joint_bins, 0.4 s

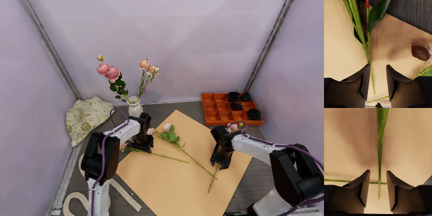R joints 14 93 52 -42 8 47, 252 -235 26, 14 -9 -99, -55 -84 0, 34. L joints -23 123 90 -53 -1 -94, 375 114 26, 7 -1 -100, 94 -32 7, 31. Camera -73 48 831, 69 -2 -73, -6 -100 -3

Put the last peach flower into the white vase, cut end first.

128 128 128 128 128 128 95 128 127 127 130 127 126 87
